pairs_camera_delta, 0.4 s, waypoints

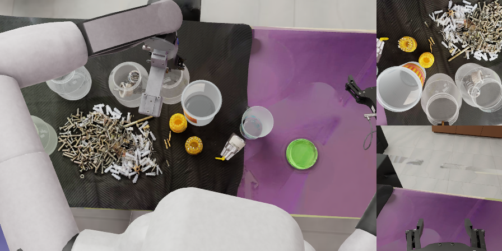R 431 -112 1088, -8 -72 69, 100 -9 2, 70. L -50 -139 1099, 0 17 99, -98 -20 4, 4. Camera 1270, 0 -17 -99

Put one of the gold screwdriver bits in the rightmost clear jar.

L: position x=-1 y=+5 z=+28 rotation rx=-0.2 ry=-0.2 rz=+0.1 grip=-3
